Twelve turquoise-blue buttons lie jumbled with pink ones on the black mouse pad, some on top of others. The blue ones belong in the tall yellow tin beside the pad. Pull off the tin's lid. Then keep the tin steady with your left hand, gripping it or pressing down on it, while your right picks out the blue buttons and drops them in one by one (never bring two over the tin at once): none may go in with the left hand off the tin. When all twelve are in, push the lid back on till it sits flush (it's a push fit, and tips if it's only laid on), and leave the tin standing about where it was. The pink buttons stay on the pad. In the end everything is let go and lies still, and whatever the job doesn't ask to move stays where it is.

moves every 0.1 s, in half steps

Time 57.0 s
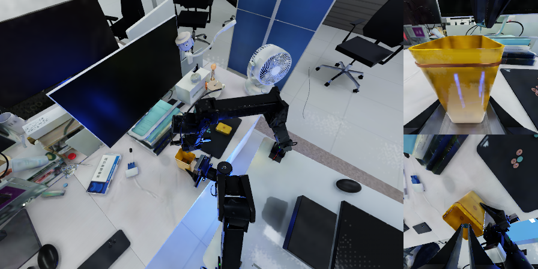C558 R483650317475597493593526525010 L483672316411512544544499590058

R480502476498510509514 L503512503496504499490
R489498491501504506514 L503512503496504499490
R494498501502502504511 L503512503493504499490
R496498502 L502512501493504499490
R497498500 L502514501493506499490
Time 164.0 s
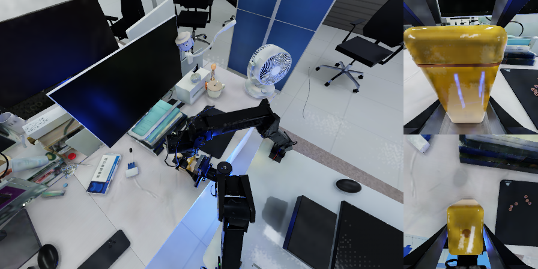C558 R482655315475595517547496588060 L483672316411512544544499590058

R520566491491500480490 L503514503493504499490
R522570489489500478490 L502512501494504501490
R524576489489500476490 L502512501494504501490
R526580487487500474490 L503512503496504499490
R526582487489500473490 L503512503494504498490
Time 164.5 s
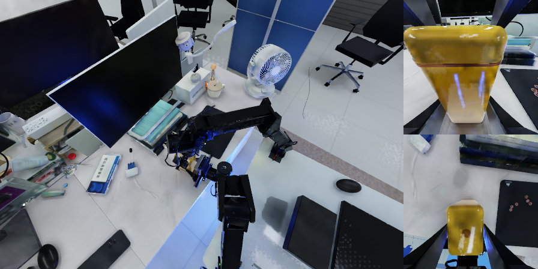C558 R482655315474595517547497588060 L483672316411512544544499590058

R526580487489500473490 L504512501493504499490
R526576487487500474490 L504512501493504499490
R526576487487500474490 L502512501494504501490
R526576487487500474490 L502512501494504501490
R526576487489500473490 L502512501494504501490
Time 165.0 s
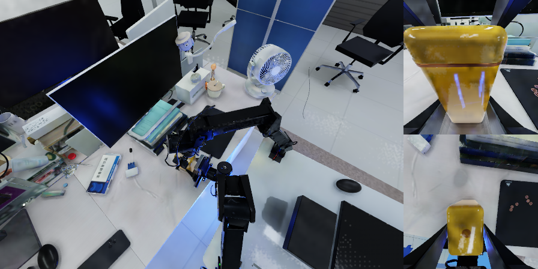C558 R482655315474595517547497588060 L483672316411512544544499590058

R526576487489500473490 L502512501494504498490
R527576489487500474490 L503512503494504498490
R527576489489500476490 L504514501493504499490
R526576487490500474490 L504512501494506501490
R526576487490500474490 L502512501494504501490
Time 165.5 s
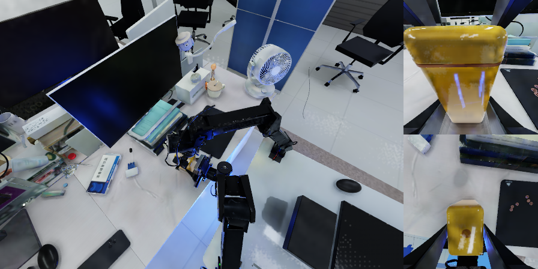C558 R482655315474595516547498588060 L483672316411513544544499590058

R527576489490500474490 L502512501494504501490
R527576489490500474490 L502512501494504501490
R527576489490500474490 L502512501494504501490
R518546491492500481490 L505508504497504497490
R509518492496500489490 L505504507500504497490
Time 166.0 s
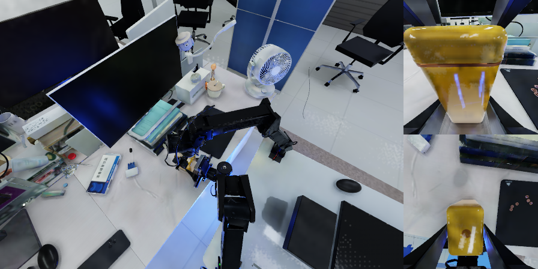C558 R482655315475595516547497588060 L483672316411512544544499590058

R501498496501500496490 L504502508501504496490
R503502497 L504502508
R504508498499500494519 L505504507500504497530
R504508498498502496519 L503504505500504500530
R504508498500502497515 L503502505500504500525
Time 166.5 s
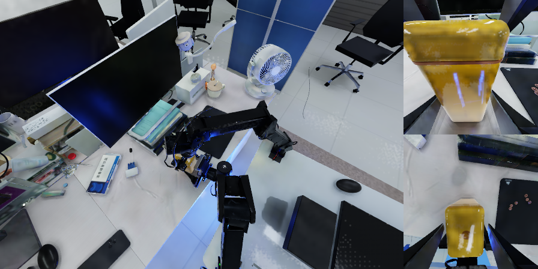C558 R482656315478596518548495588076 L483673316411514544544499590083

L502498507503504500507
L502496507
L502496507
L502496507
R501470498502500507500 L528488494503506497500
R500446497504498511500 L551484482503508497500
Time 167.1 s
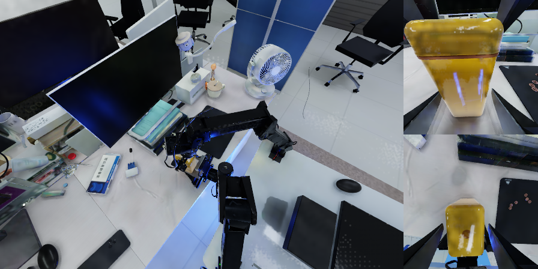C558 R482654315477596518548495588077 L486673315413515546547500588087

R501438498504498514500 L554482482503508497500
R513448506506500512500 L538482482499500494500
R520462511507500511500 L529482483498496490500
R517468511506500512500 L527486483498494490500
R511472509504500511500 L523492485496496492500
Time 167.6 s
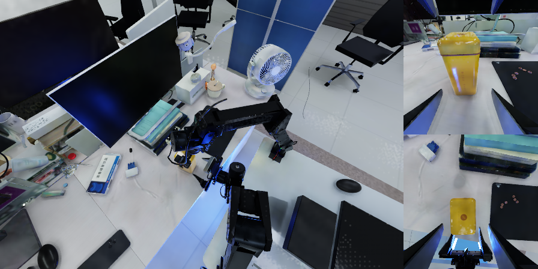C558 R486645316469592522548495588077 L495669311414521547548499588087

R507476508504500511500 L516494487498496493500
R506482505504500508500 L512492489499496494500
R505482504504500508500 L512492492
R506482505502500507500 L512490492500496497500
R505482507502500507500 L512488492
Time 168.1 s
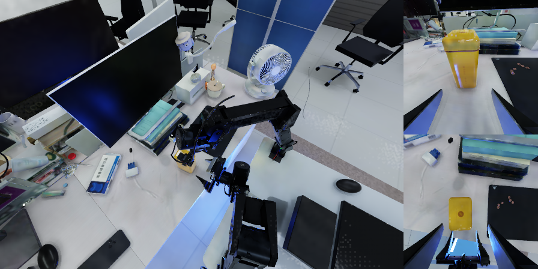C558 R487642317465590524548495588077 L499668309415525546547500588087

R505484507502500507500 L509490492501496496500
R502488504 L504492495
R499490502 L501494498
R497494500 L500494500
R499494502 L500492500
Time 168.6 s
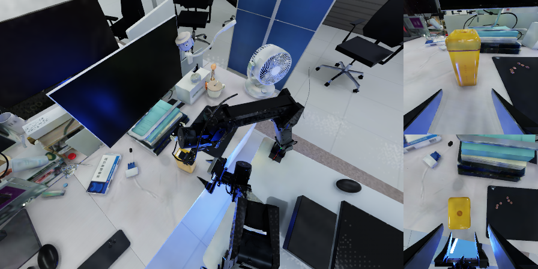C558 R488641318463590525548495587077 L500668308415527545546500589087

R499494502 L500492500
R499494502 L499494502
R497494500 L499494502
R497492500 L499494502
R499492502 L500494503
R499494502 L500494500
R499494502 L500494500
R499494502 L500494500
R499494502 L500494500
R500494500 L500494500
R499494502 L499496502
R499494502
R499496502
R499496502
R499496502
R499496502
R499496502
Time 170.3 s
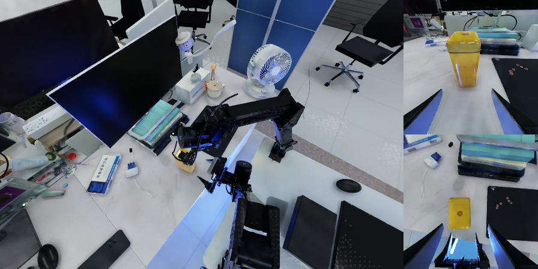C558 R488641318463589525548495587077 L500667308415526545546498589087

hold
hold
hold
hold
hold
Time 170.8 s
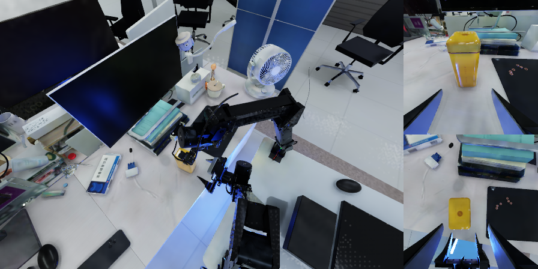C558 R488640318463589525548496588077 L500667308414526545546498589087

hold
hold
hold
hold
hold
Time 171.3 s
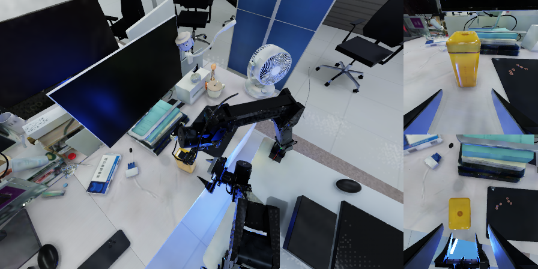C558 R488640318463589525548496588077 L500667308414526545546498589087

done
